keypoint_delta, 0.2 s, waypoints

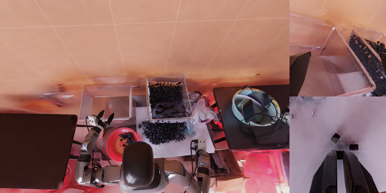R 350 1059 124, 6 86 51, 99 -1 -11, 6. L -228 848 292, 43 10 90, 83 -43 -35, 79. Camera 1073, 0 90 43, 100 0 0

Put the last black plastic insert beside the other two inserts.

R499503500505500500493500501 L500500500504498498496502502
